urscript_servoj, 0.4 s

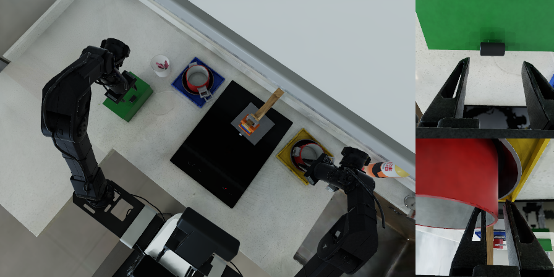R joints 4 131 -116 46 28 106, 473 -217 59, 8 48 -87, -99 16 0, 17. L joints 24 103 -80 50 -8 -66, 315 445 123, 1 -1 -100, 100 -3 1, 48. Camera 235 47 900, 14 9 -99, 56 -83 0
servoj([0.0738, 2.2822, -2.0179, 0.8108, 0.4951, 1.8572]) # right
rq_move(212) # right
servoj([0.4218, 1.7981, -1.3981, 0.8718, -0.1390, -1.1457]) # left
rq_move(133) # left

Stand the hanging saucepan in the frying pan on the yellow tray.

servoj([0.0338, 2.2369, -2.1184, 0.9655, 0.5127, 1.8221]) # right
rq_move(208) # right
servoj([0.4204, 1.7960, -1.3811, 0.8534, -0.1377, -1.1476]) # left
